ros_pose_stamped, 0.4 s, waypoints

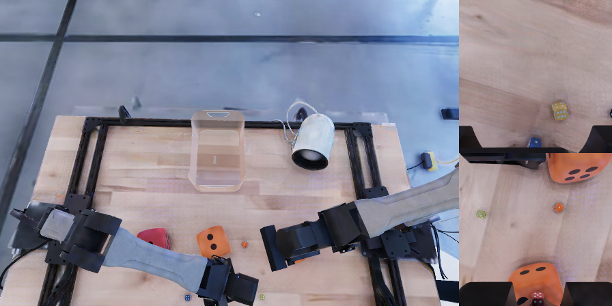R -68 -182 104, -7 30 -95, 98 22 0, 11. L -119 37 14, -9 -3 -100, -27 96 0, 44. Camera -144 5 884, 40 -2 -91, -2 -100 1
right_pose: {position: {x: -0.0677, y: -0.1817, z: 0.1044}, orientation: {x: -0.616, y: -0.772, z: -0.097, w: 0.123}}
right_gripper: {position: 0.0107}
left_pose: {position: {x: -0.1195, y: 0.0370, z: 0.0136}, orientation: {x: 0.136, y: -0.990, z: 0.009, w: 0.047}}
left_gripper: {position: 0.0436}

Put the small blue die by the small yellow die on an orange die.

right_pose: {position: {x: -0.0676, y: -0.1823, z: 0.1043}, orientation: {x: -0.616, y: -0.772, z: -0.096, w: 0.122}}
right_gripper: {position: 0.0052}
left_pose: {position: {x: -0.1201, y: 0.0366, z: 0.0132}, orientation: {x: 0.135, y: -0.990, z: 0.010, w: 0.049}}
left_gripper: {position: 0.0423}
